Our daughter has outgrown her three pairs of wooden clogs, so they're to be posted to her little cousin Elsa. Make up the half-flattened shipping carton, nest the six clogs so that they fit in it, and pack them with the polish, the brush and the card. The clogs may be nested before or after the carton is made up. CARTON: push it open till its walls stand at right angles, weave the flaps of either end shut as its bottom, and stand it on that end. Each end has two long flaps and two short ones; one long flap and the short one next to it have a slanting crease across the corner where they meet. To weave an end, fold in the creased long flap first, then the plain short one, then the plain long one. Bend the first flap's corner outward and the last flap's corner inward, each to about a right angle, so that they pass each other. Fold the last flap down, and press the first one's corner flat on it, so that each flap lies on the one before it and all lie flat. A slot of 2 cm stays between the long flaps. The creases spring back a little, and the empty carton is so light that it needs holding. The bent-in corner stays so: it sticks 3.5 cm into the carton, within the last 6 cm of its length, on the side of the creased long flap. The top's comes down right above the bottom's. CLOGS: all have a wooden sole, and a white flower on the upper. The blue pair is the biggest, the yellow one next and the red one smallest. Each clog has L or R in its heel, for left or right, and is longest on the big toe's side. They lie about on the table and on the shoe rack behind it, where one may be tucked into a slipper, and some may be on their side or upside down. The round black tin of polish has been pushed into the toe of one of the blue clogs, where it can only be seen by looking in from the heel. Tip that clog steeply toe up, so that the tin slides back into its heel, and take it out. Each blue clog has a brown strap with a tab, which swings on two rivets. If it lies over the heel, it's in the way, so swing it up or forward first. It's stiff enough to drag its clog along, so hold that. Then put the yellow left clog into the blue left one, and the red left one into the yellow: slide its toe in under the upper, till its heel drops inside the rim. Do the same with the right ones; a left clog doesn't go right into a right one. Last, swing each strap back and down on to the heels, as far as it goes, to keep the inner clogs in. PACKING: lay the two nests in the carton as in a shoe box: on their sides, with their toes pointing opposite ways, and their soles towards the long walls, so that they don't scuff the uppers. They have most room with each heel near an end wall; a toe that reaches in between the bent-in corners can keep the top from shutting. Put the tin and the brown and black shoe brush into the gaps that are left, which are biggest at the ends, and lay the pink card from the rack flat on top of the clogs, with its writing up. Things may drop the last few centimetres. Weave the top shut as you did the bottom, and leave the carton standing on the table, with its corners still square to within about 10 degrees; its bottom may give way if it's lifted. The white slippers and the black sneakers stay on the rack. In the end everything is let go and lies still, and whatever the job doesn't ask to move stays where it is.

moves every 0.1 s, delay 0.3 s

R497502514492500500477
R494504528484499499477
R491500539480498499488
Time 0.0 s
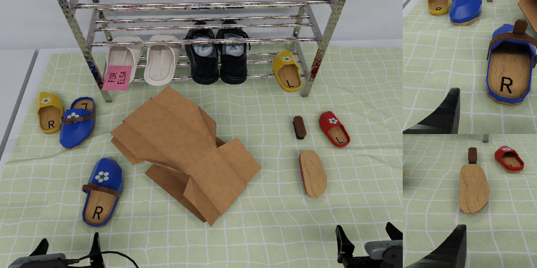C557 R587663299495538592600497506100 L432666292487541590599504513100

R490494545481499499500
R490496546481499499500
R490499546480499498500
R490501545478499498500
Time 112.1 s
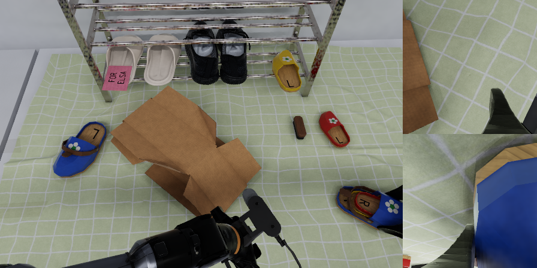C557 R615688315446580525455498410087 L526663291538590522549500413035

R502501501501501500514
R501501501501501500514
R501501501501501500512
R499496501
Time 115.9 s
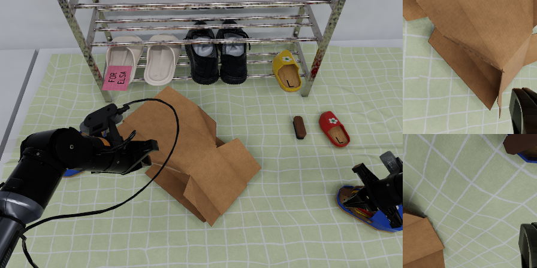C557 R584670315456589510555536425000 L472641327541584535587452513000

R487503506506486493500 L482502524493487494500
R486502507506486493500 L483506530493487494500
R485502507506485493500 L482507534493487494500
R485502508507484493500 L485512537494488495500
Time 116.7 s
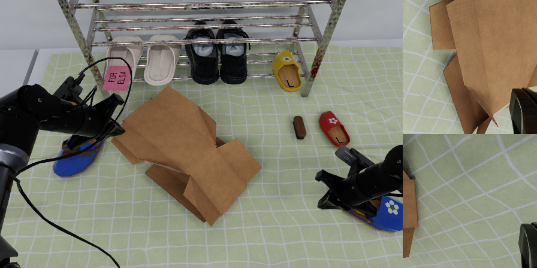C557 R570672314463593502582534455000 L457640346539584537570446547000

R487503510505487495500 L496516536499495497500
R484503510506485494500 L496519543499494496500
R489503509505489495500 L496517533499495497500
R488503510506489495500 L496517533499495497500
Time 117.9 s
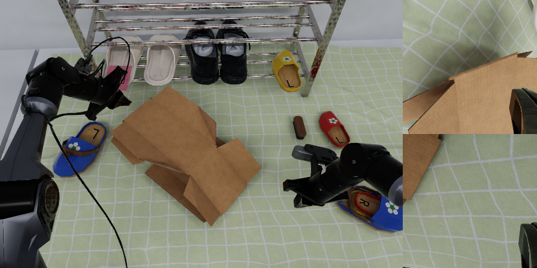C557 R556673315473596499596527495000 L453655378541582539559443556000

R477503511508481494500 L499507504497498499500
R471503512508477493500 L498504501
R469503512509476493500 L498504500
R469503512509476493500 L498506500
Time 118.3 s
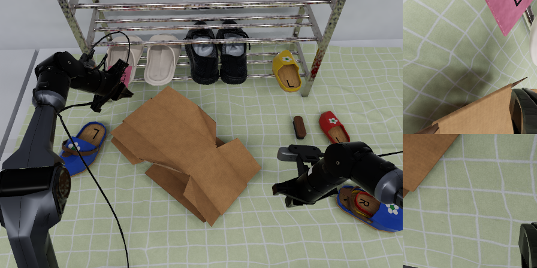C557 R551673315478597499597522510000 L452659387542581540556442559000

R469503511509475493500 L498507500
R471503511508477493500 L498506500
R474503510507480494500 L498504500
R478503508506483495500
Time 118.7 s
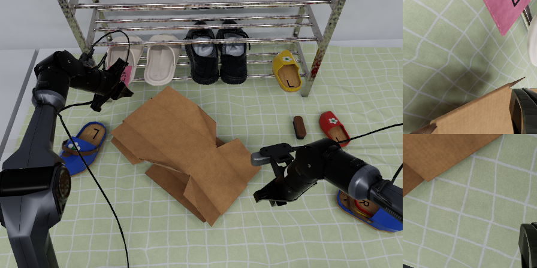C557 R542674316484599501592514536000 L452659387542581540555442559000

R486502506505488497500
R488502505504490497500
R489502505504491497500
R487502506504491497500
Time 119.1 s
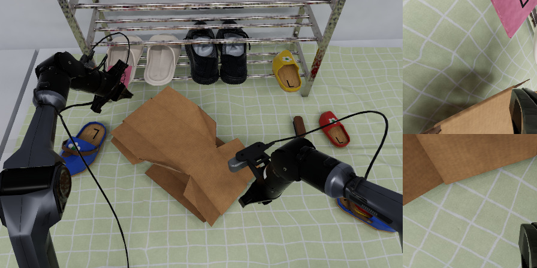C557 R534675318489599504584507554000 L452660387542582539555442560000

R488501506504491497500
R488501505503491497500
R488502505503491497500
R490502504503492498500
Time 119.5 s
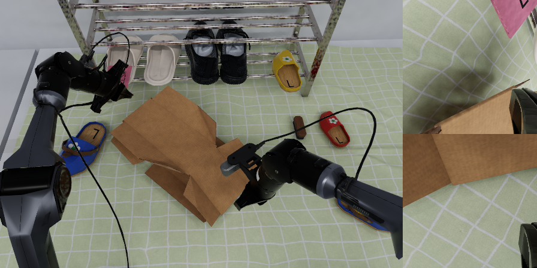C557 R531675318491599505579504561000 L452660387542582539555442560000

R493502504503495498500
R495501504502497499500
R496501504502498499500
R496501504
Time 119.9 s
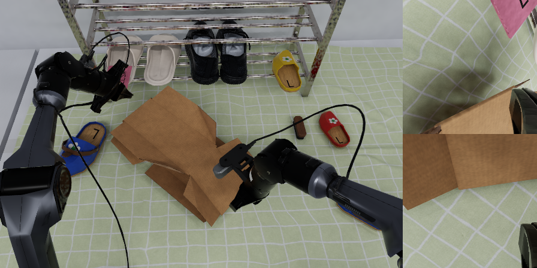C557 R529676319492599506574502567000 L452660387542582539555442560000

R496501504
R497501503
R498500502
R499500502
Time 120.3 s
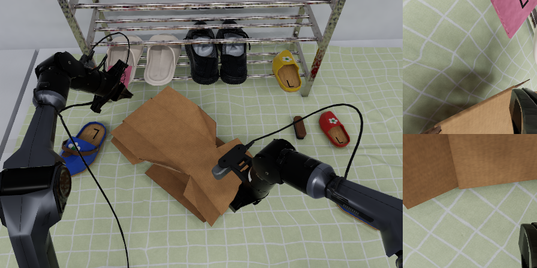C557 R529676319493600507573501568000 L452660387542582539555442560000

hold
hold
hold
R496509503 L503511501498501500500
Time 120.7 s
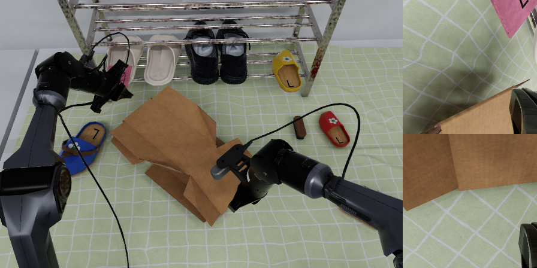C557 R528676319494600507573500569000 L452660387542582539555442560000

R494518504 L506523502496501500500
R492525505 L509532503495501500500
R493527504 L510537503494501500500
R494529503 L512536504494502500500
R495530502 L513534505495502500500
R498529499498500499500 L515526498495502502500
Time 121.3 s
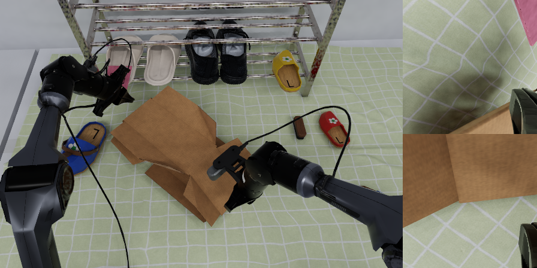C557 R526682321493599508572500569000 L452669387542584535555446563000

R501528497 L517518489494501504500
R499519500499500500500 L525511479492504502500
R495511504501500502500 L531508471490507500500
R494510505 L534506469489509498500
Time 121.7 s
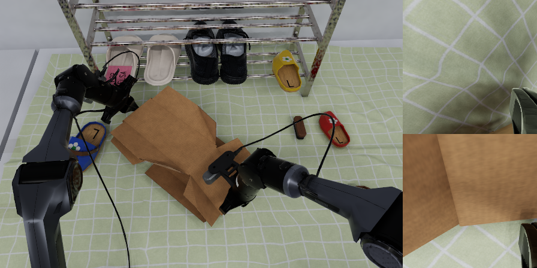C557 R524690322493599508572500569000 L454678388542586529556450566000

R494510505 L534507472490509498500
R494510505 L532509474490508498500
R496510503504500505500 L530505475490505502500
R497510502507500507500 L530500474491503506500
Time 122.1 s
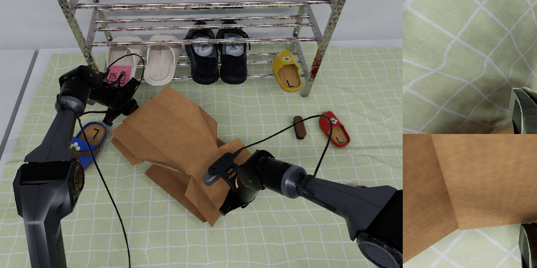C557 R524691322493600507572500569000 L456678386540587528558453566000

R493504506512500512500 L530496473492501510500
R489497511515500515500 L530493473493500511500
R490496510515500514500 L530493475496499509500
R491495509515500514500 L528493477499499507500
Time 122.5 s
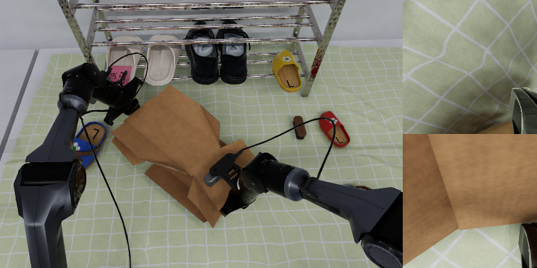C557 R524691322490599511572500569000 L457676384535590527560457568000

R492494508514500513500 L527492479499499507500
R492493507514500513500 L524492480498499509500
R493492506513500513500 L524492480499499508500
R494491505513500512500 L523491479500499505500
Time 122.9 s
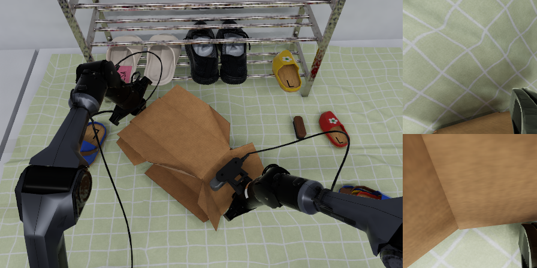C557 R524691322480595522572500569000 L461670379524593527562464570000

R495490504512501512500 L523490479502499503500
R495489504512501512500 L522489481503499503500
R496489503512501512500 L522488484505499503500
R497488503512500511500 L522487484505499502500
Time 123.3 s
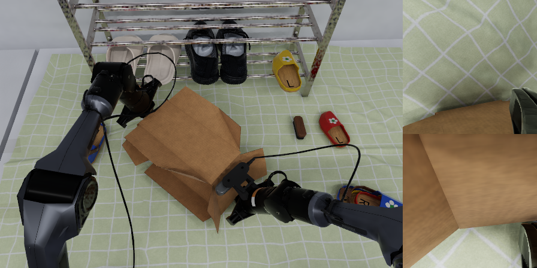C557 R524691322470590532572499569000 L466667375515595528563469571000

R497488503509500508500 L522489484505499502500
R497489503507500506500 L521491484504499502500
R497489504504501504500 L520494485
R497490504504501504500 L518497487
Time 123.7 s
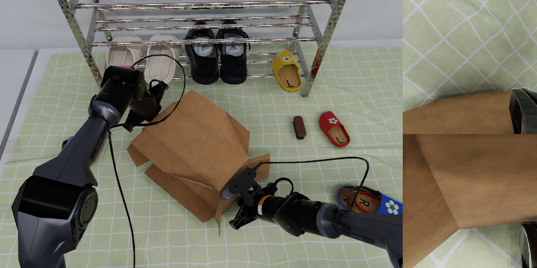C557 R524691322462584540572500569000 L470664371509594533562469572000

R497491504503501504500 L516498488
R497491504503502504500 L518500486
R497491504502502504500 L520500485500502499500
R497493504502501503500 L521499484
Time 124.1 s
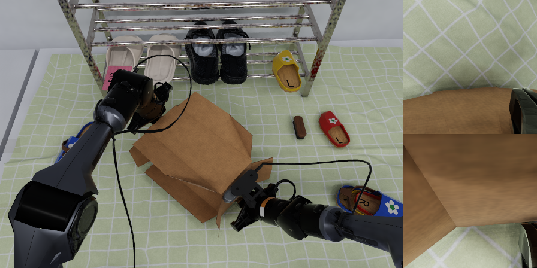C557 R524690322461582542571499570000 L472662369506593537562468572000

R497494504502501503500 L522500483
R497495504 L522500484498503499500
R497496504 L522502484498503499500
R498497503 L521503485497503498500
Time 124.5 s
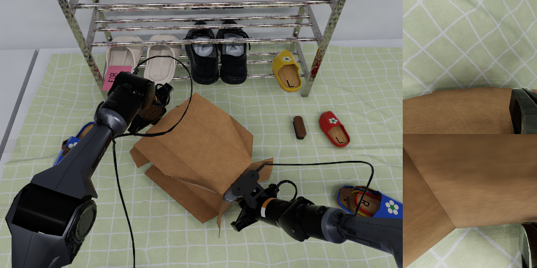C557 R524689322460581543572499570000 L472661368505592539561467572000

R498497503 L521502485497503498500
R498497503 L521503485497503498500
R498497503 L521503485497503498500
R498497503 L521503485497504498500
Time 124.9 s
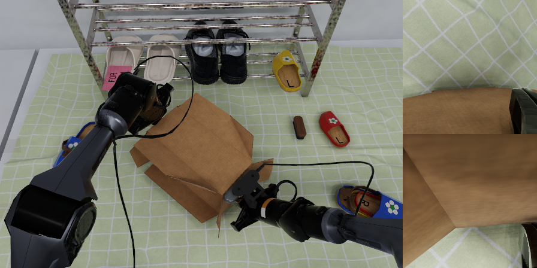C557 R524689322459581543572499570000 L472661368504592540561467572000

R497497503 L521503484496504498500
R497497503 L521503485496504498500
R498497503 L521503485497504498500
R498496503 L522502485497504498500
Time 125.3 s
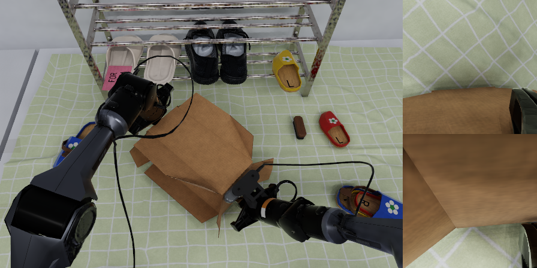C557 R524689322459581543572499570000 L472661368503592540561467572000

R498497503 L511498495497504498500
R498497503 L499494503497504498500
R498497503 L498494504497503498500
L497484499500505499500
R503504497498500497500 L497472495503507500500
R504507496498500497500 L499461491505509500500
R509491491496499496500 L501444487509511499500
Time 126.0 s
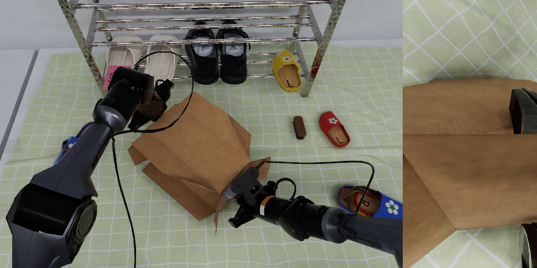C557 R522687324457578545573500569000 L473658369506592538562467571000

R514476486495499495500 L502433483511513499500
R518460481494499494540 L503437476514516501500
R519451480495499494540 L504445471515518503500
R518454481496499494539 L504464472514516504500
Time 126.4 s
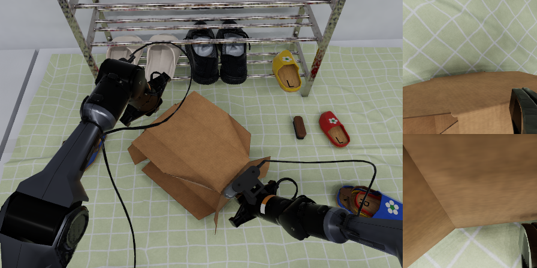C557 R523685323458579545573500568000 L472647366510590542568463564000

R517459482496498495519 L505478476513515504500
R515463484497498496506 L508486478512514504500
R511476487497498497500 L507490485510510503500
R510475488497499497500 L507491485510510503500
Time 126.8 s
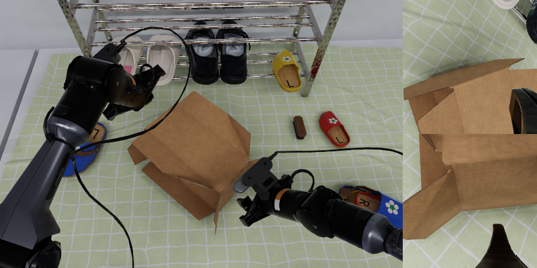C557 R528668318460582542572500569047 L471631359514584552578458547000

R511471487497498497500 L507492484511510504500
R512464486497498497500 L506493481512512505500
R509474489498498497500 L505493486510510504500
R502475498497499497500 L505494484511510505500
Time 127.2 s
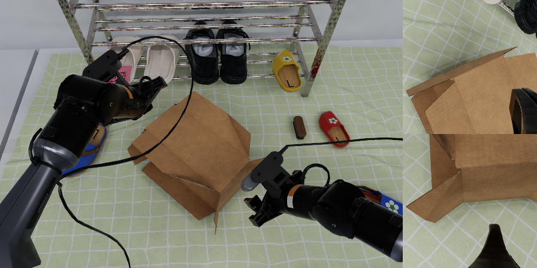C557 R531657314461583540571499570050 L472628353517580558583457534000

R494474505496498496500 L506495481513511506500
R491472508496498496500 L506495479513512506500
R484487516496497496500 L506494480513512506500
R478502522496497496500 L505494480513512505500
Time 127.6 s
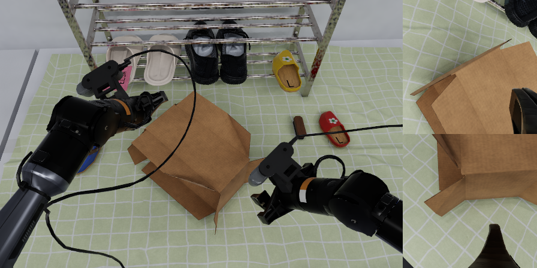C557 R532645313461583539570499571050 L473628347519575563588458522000

R473510528496497496500 L506494480514512506500
R481511521496499497500 L505495485511510504500
R481510521497499497500 L505495485511510504500
R479510524497499498500 L505495483511511505500
